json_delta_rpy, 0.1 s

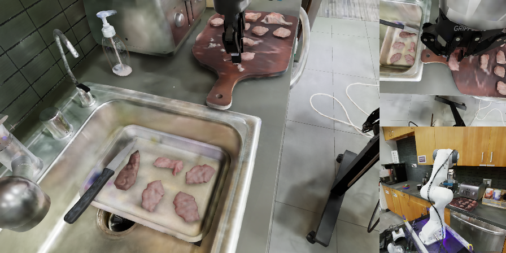R 448 337 83, -14 -11 -98, 30 -95 7, 32. Camera 252 797 422, 39 -49 -78, -83 -56 -7

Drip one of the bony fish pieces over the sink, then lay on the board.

{"arm": {"position": {"x": -1.1, "y": -7.8, "z": 0.7}, "rotation": {"roll": -0.1, "pitch": 0.0, "yaw": -0.2}, "grip": 0.00}}
